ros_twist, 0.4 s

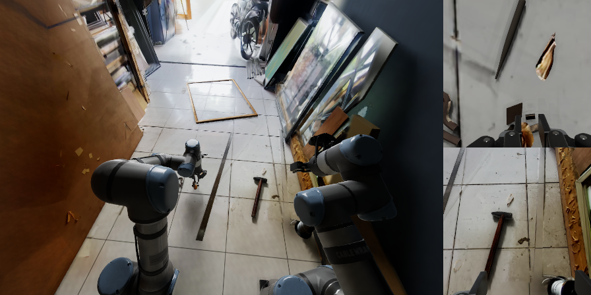R 377 -359 424, 46 0 -89, -1 -100 -1, 88. L 550 137 38, -1 0 -100, 5 -100 0, 21. Camera -80 -44 986, 70 4 -71, 9 -100 3

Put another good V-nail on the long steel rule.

right_twist: {linear: {x: 0.000, y: 0.000, z: 0.000}, angular: {x: 0.00, y: 0.00, z: 0.00}}
right_gripper: {position: 0.088}
left_twist: {linear: {x: -0.002, y: 0.001, z: -0.025}, angular: {x: 0.00, y: 0.00, z: 0.00}}
left_gripper: {position: 0.019}
